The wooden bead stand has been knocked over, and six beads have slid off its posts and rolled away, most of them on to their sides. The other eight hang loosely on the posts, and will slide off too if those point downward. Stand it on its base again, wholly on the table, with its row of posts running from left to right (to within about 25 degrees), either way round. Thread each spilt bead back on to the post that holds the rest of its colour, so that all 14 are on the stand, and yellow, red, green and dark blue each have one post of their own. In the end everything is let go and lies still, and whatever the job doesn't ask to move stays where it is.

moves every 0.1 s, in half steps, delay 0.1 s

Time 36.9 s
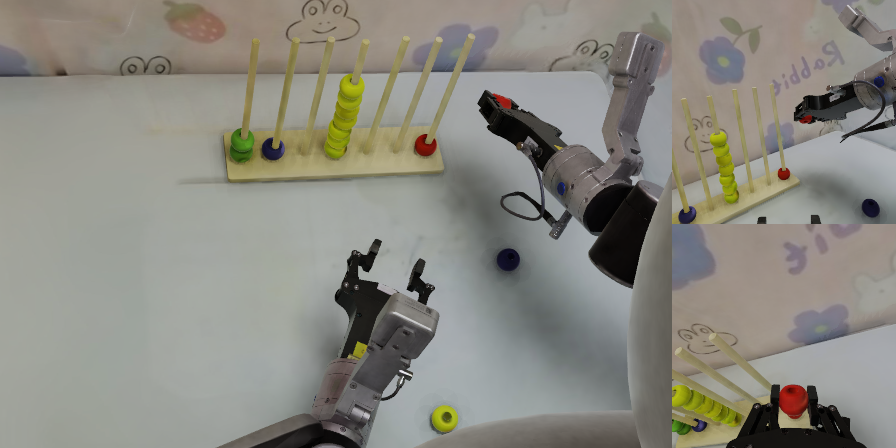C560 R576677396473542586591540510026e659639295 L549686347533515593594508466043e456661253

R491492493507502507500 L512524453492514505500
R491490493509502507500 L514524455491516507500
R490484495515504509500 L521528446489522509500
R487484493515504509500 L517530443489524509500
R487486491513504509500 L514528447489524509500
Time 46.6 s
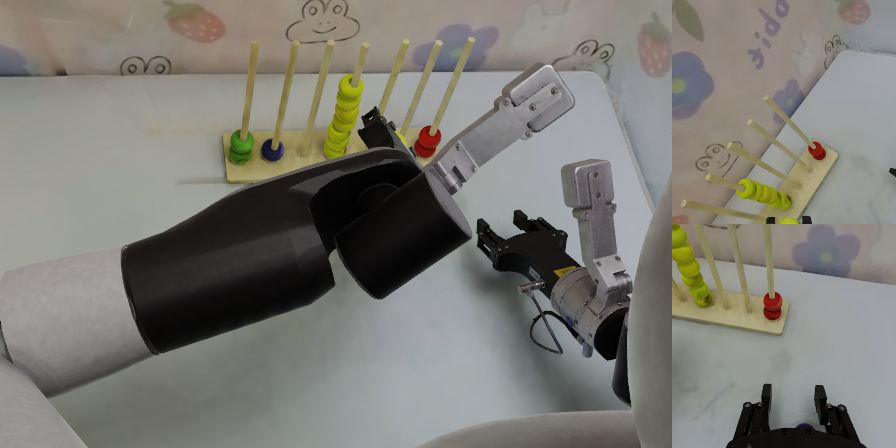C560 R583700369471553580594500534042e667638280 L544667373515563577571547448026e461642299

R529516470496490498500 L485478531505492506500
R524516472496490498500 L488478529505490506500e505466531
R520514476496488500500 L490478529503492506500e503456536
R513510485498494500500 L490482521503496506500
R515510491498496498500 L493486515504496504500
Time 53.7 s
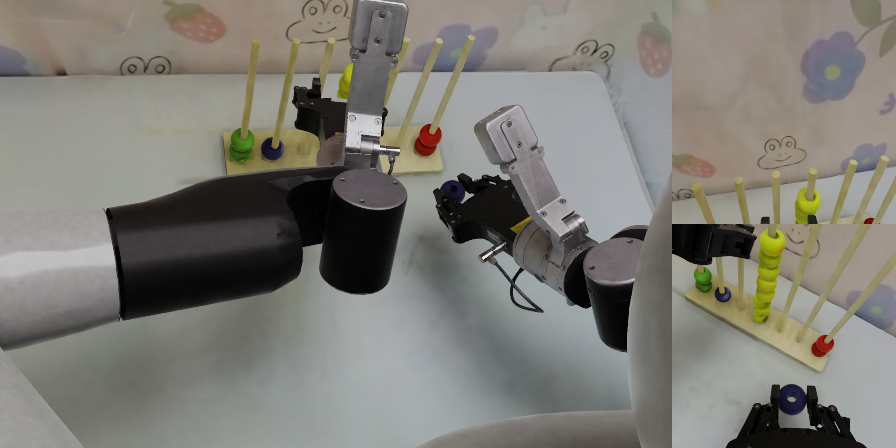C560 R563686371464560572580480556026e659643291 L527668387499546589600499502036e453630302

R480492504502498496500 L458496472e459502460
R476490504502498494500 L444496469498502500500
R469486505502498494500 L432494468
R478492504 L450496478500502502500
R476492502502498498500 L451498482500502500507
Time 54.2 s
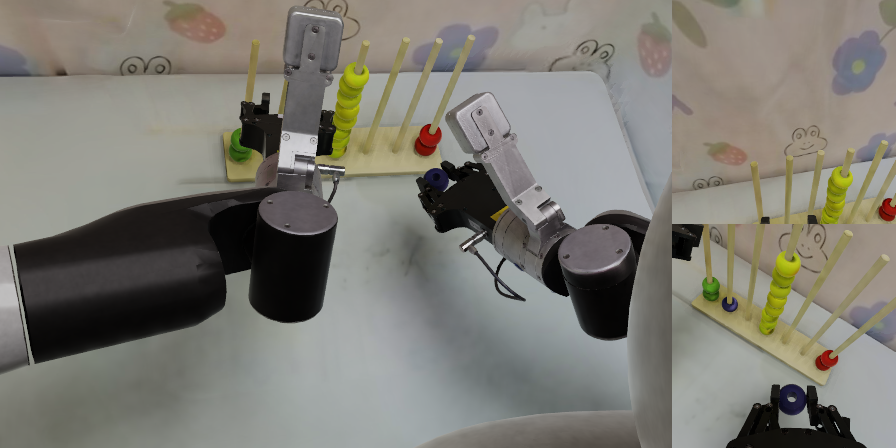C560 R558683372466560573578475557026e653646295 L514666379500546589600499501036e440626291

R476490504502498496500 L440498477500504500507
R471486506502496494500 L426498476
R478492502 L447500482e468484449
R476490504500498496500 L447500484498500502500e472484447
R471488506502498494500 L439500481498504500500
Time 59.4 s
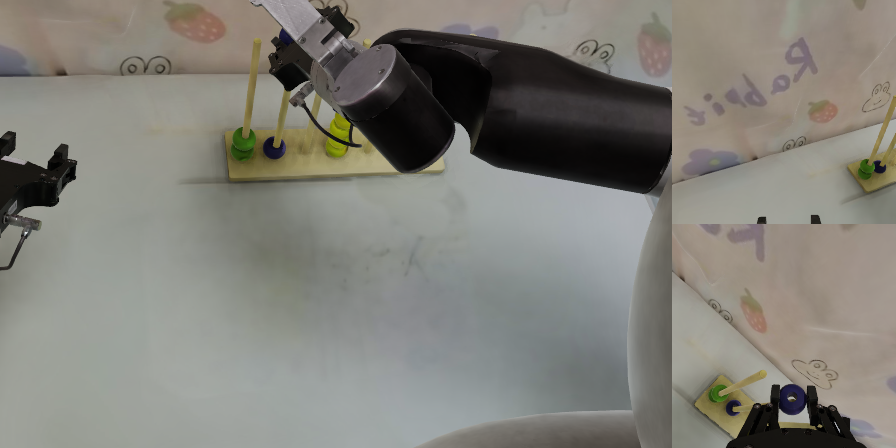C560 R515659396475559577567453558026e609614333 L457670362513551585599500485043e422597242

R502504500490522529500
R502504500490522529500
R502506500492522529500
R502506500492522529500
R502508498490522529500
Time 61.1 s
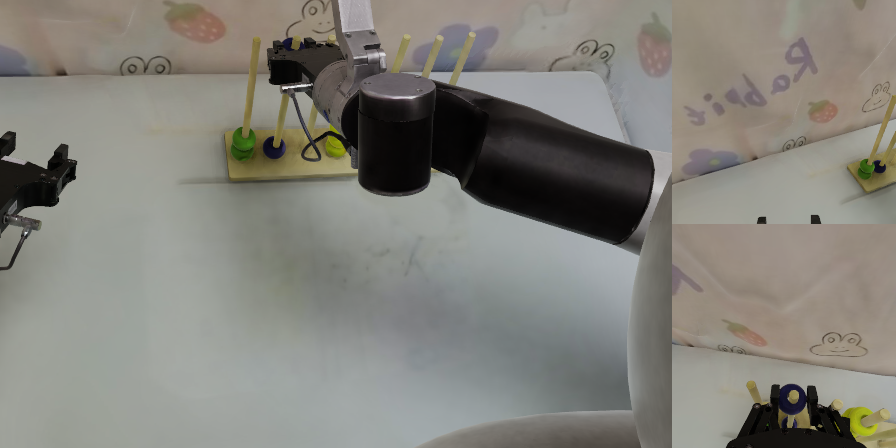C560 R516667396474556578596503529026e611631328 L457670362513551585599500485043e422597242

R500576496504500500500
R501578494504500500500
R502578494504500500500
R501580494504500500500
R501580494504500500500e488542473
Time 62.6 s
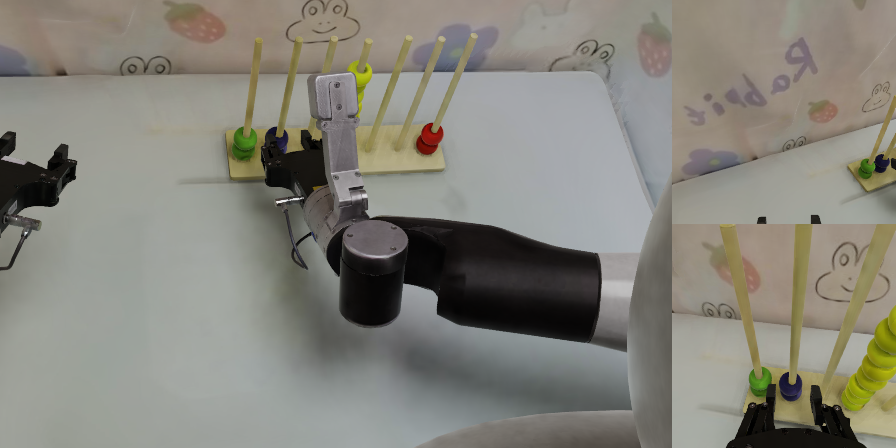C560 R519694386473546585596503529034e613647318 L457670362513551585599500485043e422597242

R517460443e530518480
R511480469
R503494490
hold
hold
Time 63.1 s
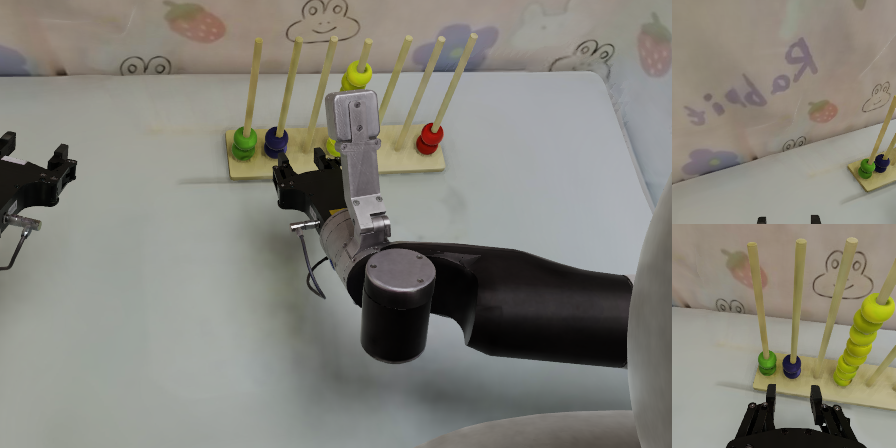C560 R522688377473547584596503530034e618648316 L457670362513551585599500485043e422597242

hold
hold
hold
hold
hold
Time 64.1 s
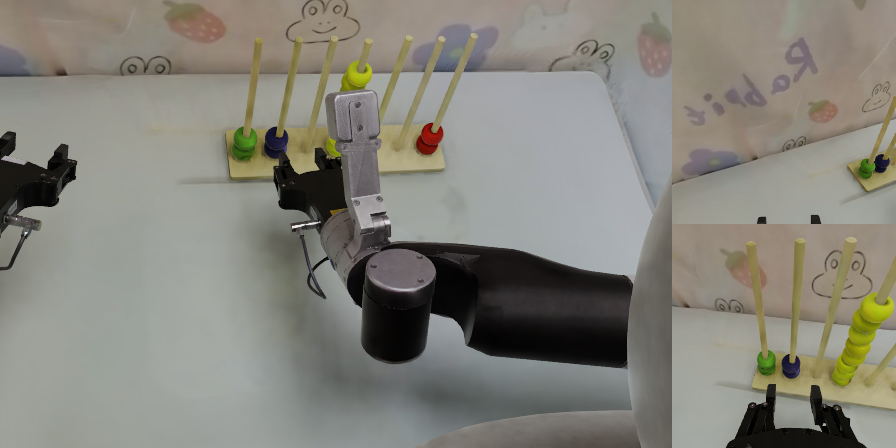C560 R522688377473547584596502529034e618648316 L457670362513551585599500485043e422597242

done
